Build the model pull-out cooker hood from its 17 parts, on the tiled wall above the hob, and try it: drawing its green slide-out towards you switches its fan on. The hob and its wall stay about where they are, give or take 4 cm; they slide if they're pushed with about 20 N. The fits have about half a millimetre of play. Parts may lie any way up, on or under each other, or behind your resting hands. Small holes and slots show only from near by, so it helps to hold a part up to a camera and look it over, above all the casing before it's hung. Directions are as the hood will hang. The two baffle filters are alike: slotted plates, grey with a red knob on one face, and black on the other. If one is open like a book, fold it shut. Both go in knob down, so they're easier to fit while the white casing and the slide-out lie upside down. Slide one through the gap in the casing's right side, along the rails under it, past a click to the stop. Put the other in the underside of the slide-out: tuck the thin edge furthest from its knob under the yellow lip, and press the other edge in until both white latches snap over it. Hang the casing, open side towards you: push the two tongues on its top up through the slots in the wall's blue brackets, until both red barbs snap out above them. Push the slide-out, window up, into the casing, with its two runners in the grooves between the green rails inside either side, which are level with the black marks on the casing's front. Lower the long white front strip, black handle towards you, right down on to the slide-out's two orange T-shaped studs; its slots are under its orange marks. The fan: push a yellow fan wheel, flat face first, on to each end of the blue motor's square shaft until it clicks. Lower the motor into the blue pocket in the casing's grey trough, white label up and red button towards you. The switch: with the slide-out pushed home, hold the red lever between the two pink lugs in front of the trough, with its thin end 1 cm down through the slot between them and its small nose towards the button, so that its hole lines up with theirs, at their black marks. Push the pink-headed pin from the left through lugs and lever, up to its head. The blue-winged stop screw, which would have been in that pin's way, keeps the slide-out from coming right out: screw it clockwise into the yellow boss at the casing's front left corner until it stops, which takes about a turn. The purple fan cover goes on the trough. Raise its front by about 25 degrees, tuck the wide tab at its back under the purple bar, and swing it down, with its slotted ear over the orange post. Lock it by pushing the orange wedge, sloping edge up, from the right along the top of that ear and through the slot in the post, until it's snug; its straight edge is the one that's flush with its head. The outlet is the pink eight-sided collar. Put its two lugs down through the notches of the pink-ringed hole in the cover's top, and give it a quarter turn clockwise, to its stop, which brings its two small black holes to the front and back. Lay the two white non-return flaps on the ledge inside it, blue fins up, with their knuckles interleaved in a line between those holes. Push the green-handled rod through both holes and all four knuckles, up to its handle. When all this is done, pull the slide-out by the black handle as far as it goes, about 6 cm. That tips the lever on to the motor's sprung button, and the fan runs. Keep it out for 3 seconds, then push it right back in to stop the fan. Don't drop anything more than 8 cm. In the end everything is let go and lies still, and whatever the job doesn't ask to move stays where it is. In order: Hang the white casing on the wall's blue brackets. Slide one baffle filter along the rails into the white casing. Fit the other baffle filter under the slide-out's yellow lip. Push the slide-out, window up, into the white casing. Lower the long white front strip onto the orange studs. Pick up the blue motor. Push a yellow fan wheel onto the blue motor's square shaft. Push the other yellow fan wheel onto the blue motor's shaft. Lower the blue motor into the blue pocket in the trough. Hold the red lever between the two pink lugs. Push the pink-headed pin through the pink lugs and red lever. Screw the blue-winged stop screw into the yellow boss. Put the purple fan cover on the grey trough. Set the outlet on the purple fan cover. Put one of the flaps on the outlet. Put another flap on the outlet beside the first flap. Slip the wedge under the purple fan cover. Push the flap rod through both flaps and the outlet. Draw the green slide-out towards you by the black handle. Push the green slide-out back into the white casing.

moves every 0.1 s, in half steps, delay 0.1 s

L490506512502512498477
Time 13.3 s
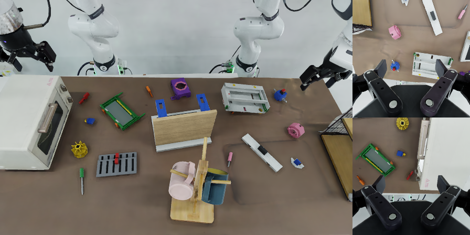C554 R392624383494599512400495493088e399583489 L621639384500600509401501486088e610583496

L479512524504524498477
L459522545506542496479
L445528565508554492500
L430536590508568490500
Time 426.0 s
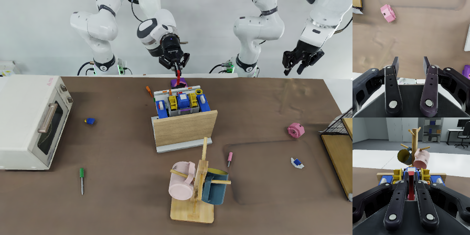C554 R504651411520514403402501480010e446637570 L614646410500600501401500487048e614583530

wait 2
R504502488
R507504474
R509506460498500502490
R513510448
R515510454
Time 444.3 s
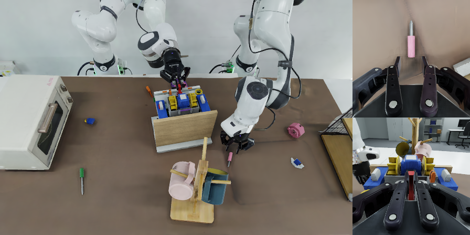C554 R506663403520513403402499479010e456643564 L565717364497599489404500530041e596595470

L496508486
L498502492
L500496498
L500494502
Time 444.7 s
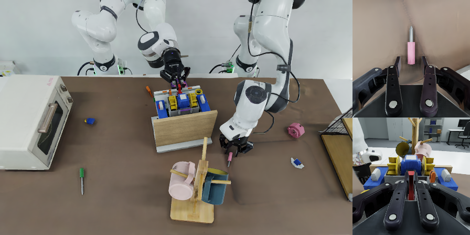C554 R506663403520513403402499479010e456643564 L565719361497599489405500530041e595596468

L502494504
L502496506
L502496506
L502496506
L502496506
L502496506
L502496506
L502496506502500500460
L502496506502500500460
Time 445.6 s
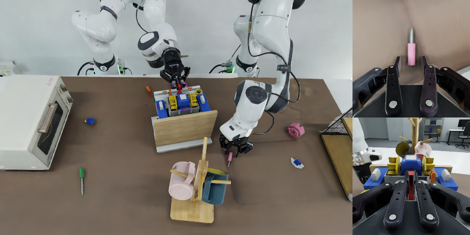C554 R506663403520513403402499479010e456643564 L565719361497599489404500529040e595596467

L502496506502500500461
L500496506502500500479
L500496506500500500489
L500496504500502500489
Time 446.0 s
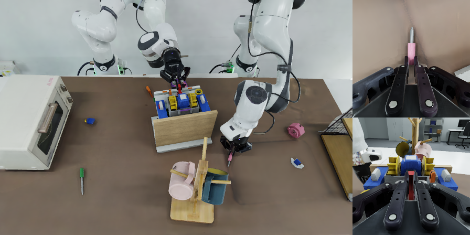C554 R506663403520513403402499479010e456643564 L565719361497599489404500529012e595596468

L500498504500502500489
hold
hold
hold
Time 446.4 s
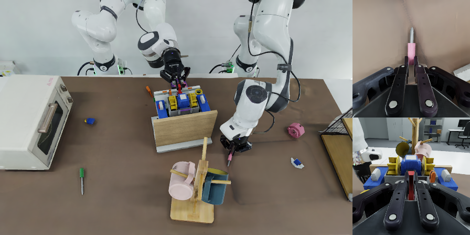C554 R506663403520513403402499479010e456643564 L565719361497599489404500529012e595596468

hold
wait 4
L500490498
L500480500
L500464500
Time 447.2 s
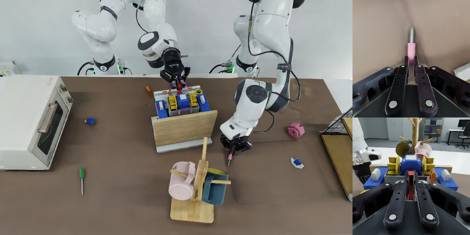C554 R506663403520513403402499479010e456643564 L565718362497599489405500530012e595596469

L500452502
L500428506
L500410506
L492386514502508500490
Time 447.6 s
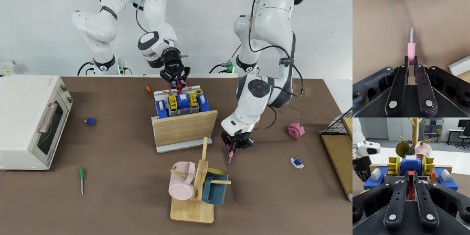C554 R506663403520513403402499479010e456643564 L565711362496599489405500530012e596593472

L485370522500516500490
L475362535498524502490
L469362549498530504490
L463368563498536504490
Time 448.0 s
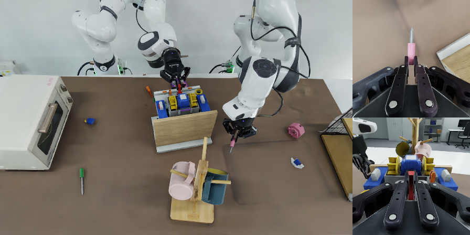C554 R506663403520513403402499479010e456643564 L562692366495599489407499538012e599588482

L458376573498540504490
L454388585496544504490
L448396593496548506490
L444406601494552506490
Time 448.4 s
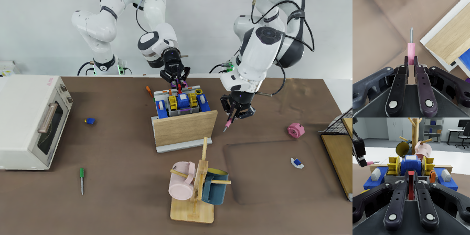C554 R506662403521513403402499479010e456643564 L555672376490599489418498557012e602584495

L440410605494554506490
L433420609494558506490
L429426612494560506490
L425448610494562508490
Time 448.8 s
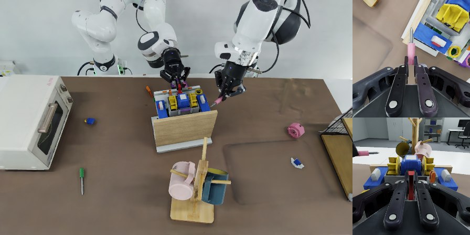C554 R506662403521513403402499479010e456643564 L546658392484598490438498578012e605582508

L421468608494564508490
L428510588494558508490
L434544571496552506490
L449572535496536504490
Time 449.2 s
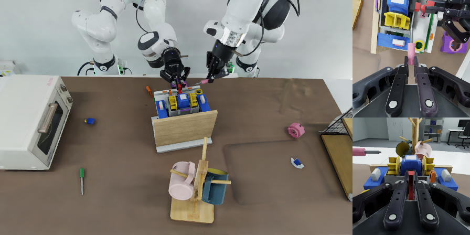C554 R506662403521513403402499479010e456643564 L534654408478597494467499594012e608581517

L460588503496522504490
L466582481496512504490
L469574467498506504490
L471550467
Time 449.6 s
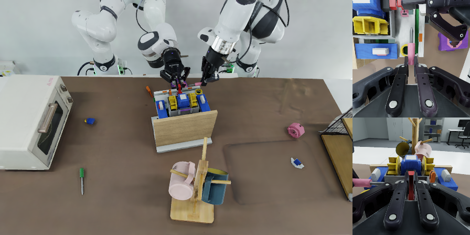C554 R506663403521513403402499479010e456643564 L531665412476597495479500598012e609581517

L471528471
L475512475
L474504479
L476500479
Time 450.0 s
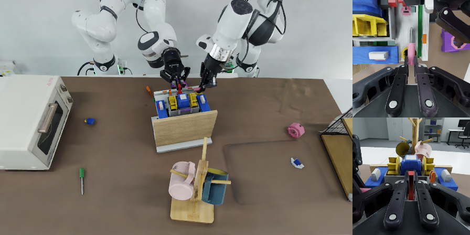C554 R506663403521513403402499479010e456643564 L530670411476597496480499598012e607581514

L476500479
L480502482
L484504484
L490504488
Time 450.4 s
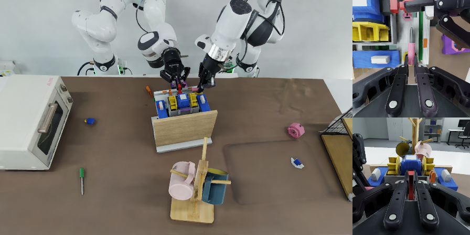C554 R506663403521513403402499479010e456643564 L528670410475597495480500598012e607581513

L496502492
hold
L502496502
L504496504
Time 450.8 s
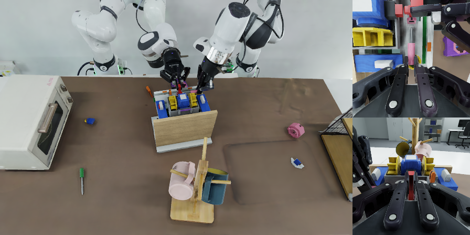C554 R506663403521513403402499479010e456643564 L526671408475597495480500598012e606581510

L504496506
L504496506
L504496506
L504496506
L504496506
L504498506
L498498506
L492496504
L490496504
L492498502
L496498502
hold
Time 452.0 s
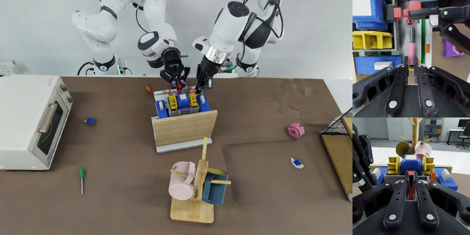C554 R506663403521514403402499479010e456643564 L526670408475597495481500598012e606581510

hold
L494500500500496500490
L492500500
L488500498
L486500496
L484500496
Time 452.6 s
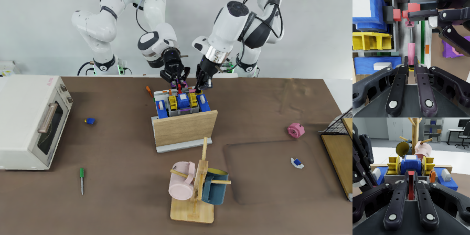C554 R506663403521514403402499479010e456643564 L525670409475597495480500598012e606581510

L484502494
L482504492
L482506492
L478506489
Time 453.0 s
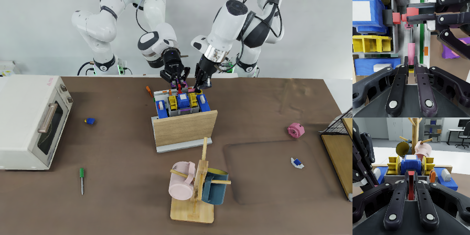C554 R506663403521514403402499479010e456643564 L524669409474597495480500598012e605581510

L476506489
L476506489
L476506489
L476506489
L476506489
L476506489
L476506489
L476506489
L476506489
L476506489
L476506489
L476506489
L476506489
L476506489
L482506490
L488506492
L492506492
L498506494
L504506494
L510506496
L510506496
L510506496
L510506496
L510506496
L510506496
L510506496
L508506496
L508504496
L508504496
L506502496
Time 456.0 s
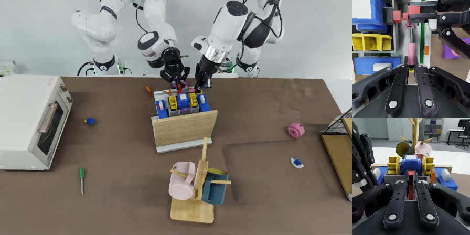C554 R506663403521514403402499479010e456643564 L525670409474597495479499598012e605581510

L504502498
hold
hold
hold
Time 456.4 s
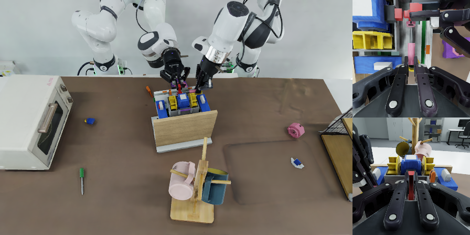C554 R506663403521514403402499479010e456643564 L525670408475597495479500598012e606581510

L498498500498500500490
L494498498
L492498498
L492496500
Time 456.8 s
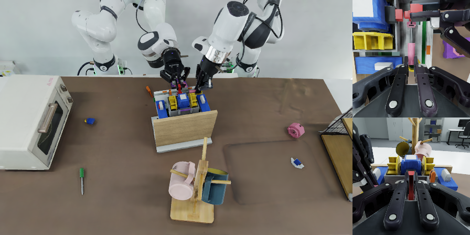C554 R506663403521514403402499479010e456643564 L525670408474596494479500598012e605581510

L492498502
L492498504
L492500504
L492502504
L492504502
L494504500
L494504498
L494502496
L494498498
L494494498
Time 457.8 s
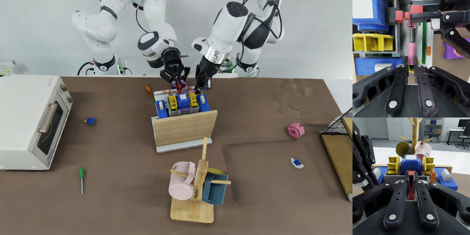C554 R506663403521514403402499479010e456643564 L524671408474596494479500598012e605581510

L494494500
L492492502
L492494504
L492494504
L490496504
L492498504
L492500502
L492500500
L492500498
L492498496
L492496496
L492494498
L492492498
L490492500
L490494500
L490496500
L488496500
L484496500
L482496498
L480496498
L480496496
L478496495
L480496496
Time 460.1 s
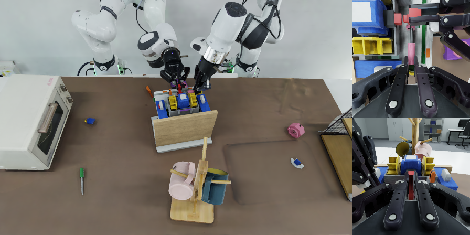C554 R506663403521514403402499479010e456643564 L523671408474596494480501598012e605581510

L482496498
L484496498
L486496498
L486496500
L486496500
L486496500
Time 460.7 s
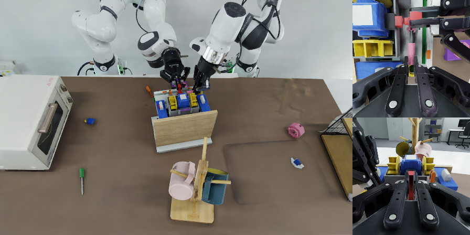C554 R506663403521514403402499479010e456643564 L523671407474596494480501598012e604581509

L490498500
L492498500
L494498500
L494498500
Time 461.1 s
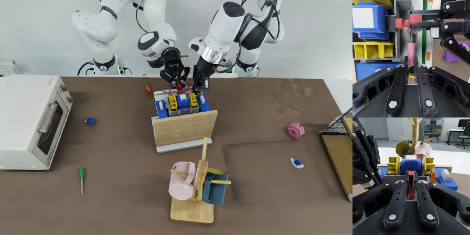C554 R506663403521514403402499479010e456643564 L522670407474596494479500598012e604581509

L494498500
L494498500
L494498500
L494498500
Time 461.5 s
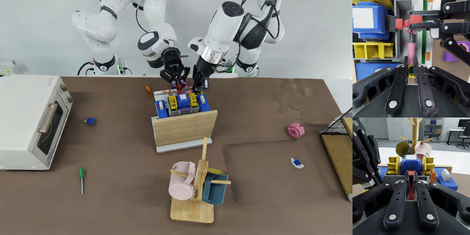C554 R506663403521514403402499479010e456643564 L522670407475597494478500598012e604582508

L494498500
L494498500
L494498500
L496498500
L498500500
L500500502
L502500502
L500496500
L500494500
L498494502
L498494504
L498498506
L498500506
L498502504
L498504502
L498504500
L498504496
L498500496
L498498494
L498496496
L496492498
L496494502
L496494504
L494498506
L494500506
L494502504
L494504502
L494504500
L496504496
L496500496
L496498494
L494496496
L494494498
L494496498
L494498500
L496500500
L498500500
L498500500
L498500500
L498500500
L498500500
L494500500
L492500500
L488500500
L486500498
L482500498
L480500498
L476500495
L474500495
L474500495
L482500498
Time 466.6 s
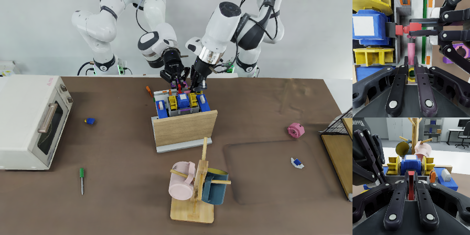C554 R506663403520514403402499479010e456643563 L519670407475597494479500598012e603582507

L490498500
L494498500
L494498500
L494498500
L494498500
L494498500
L494498500
L494498500
L494498500
L494498500
L494498500
L494498500
L494498500
L494498500
L494498500
L496498500
L500498502
L500498502500500500514
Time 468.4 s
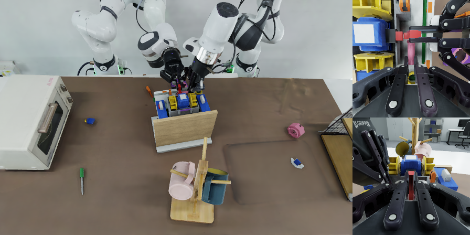C554 R506663403520514403402499479010e456643563 L517670406475597494479500598012e602582506

L500498502500500500507
L500498502500500500507
hold
L514502496
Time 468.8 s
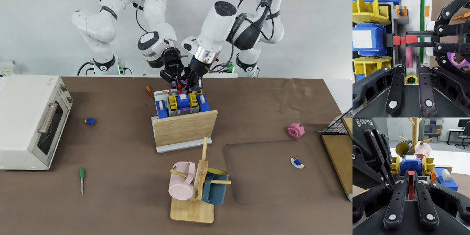C554 R506663403520514403402499479010e456643563 L515670407474596494479501598019e602582506

L514504498
L514504498
L514504498
L512502500
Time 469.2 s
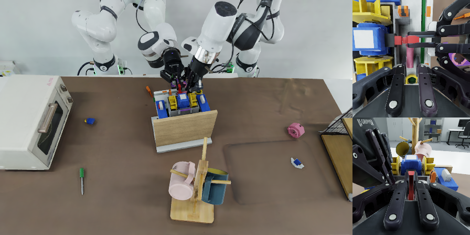C554 R506663403521514403402499479010e456643564 L516670406474596494479501598018e602582506

L510502502
L508502504
L508502504
L508500502
L506498502
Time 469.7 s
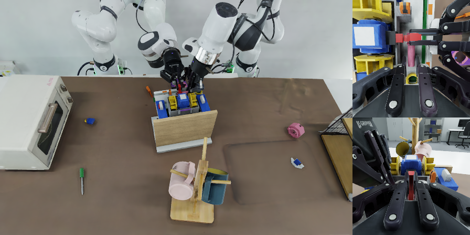C554 R506663403521514403402499479010e456643564 L517670406475597494478500598018e602582506

L504498502
L504496502
L504496502
L502496502
L502496502
L502496502
L502496502
L502496502
L502496502
L502496502
hold
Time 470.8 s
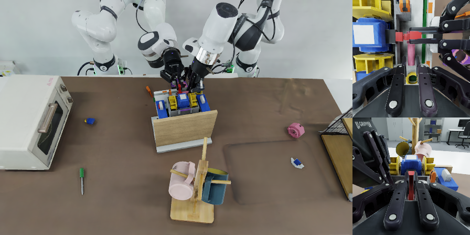C554 R506663403521514403402499479010e456643564 L517670406475597494479500598018e602582506

hold
hold
R500500500500500500514
R500500500500500500508
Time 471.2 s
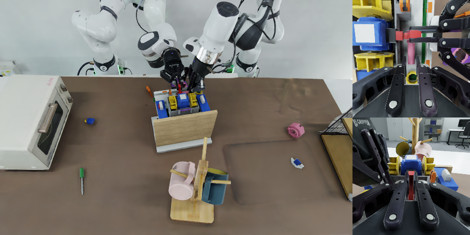C554 R506663403521514403402499479010e456643564 L518670406475597494479500598018e602582506

R500500500500500500508
hold
hold
hold
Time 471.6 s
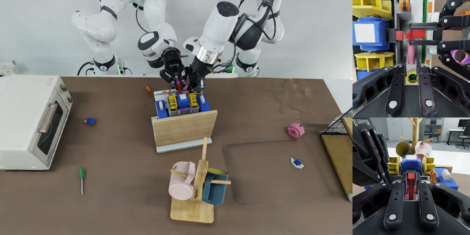C554 R506663403521514403402499479018e456643564 L518670407475597494479500598018e603582506

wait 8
L500492500
L504482502
L508466502
L512452504
L526434507502494498500
L538422507504490498500
R498498510 L566420506506476496500
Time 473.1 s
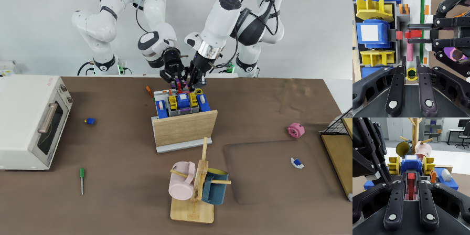C554 R506663403521514403402499479018e456643564 L519664407474596493479501598018e604582509

R496498520 L588426504508464494500
R491496536 L618438505510450492500
R487492550 L638448505510440490500
R473476559500504504500 L652460507510434488500
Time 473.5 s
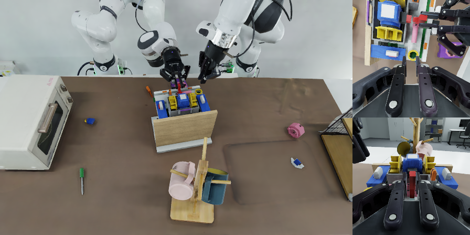C554 R506663406522514403402499478018e453643566 L530654408476597493463497593018e608581516

R460460565502506508500 L658468510510430488500
R427454556506512520500 L662476514512430488500
R397456546511516530500 L662480514512428488500
R365478525521516540500 L662484514512428488500
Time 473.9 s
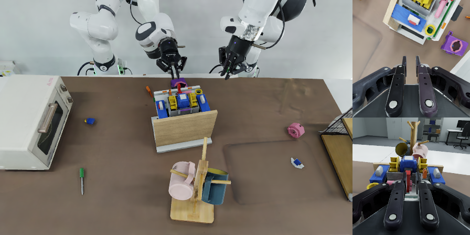C554 R498655415517516403402492482018e440639575 L555648408483598492432494573018e612582525

R348502511531514547500 L662486512512428488500
R340530494543510549500 L660488512512428488500
R342548486553506549500 L660490512512426486500
R350562481561498549538 L654492512512428486500
